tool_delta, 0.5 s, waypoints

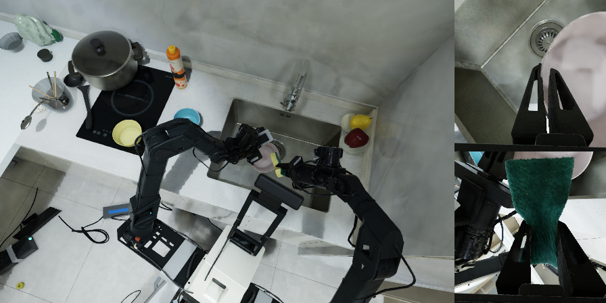R 183 847 269, -66 63 39, 33 72 -61, 20. L 118 912 388, 55 69 47, 45 23 -86, 5. Camera 1006, 0 93 37, 100 0 0

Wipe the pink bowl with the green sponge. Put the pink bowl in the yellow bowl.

R504495529504493502480 L501504503500500501495
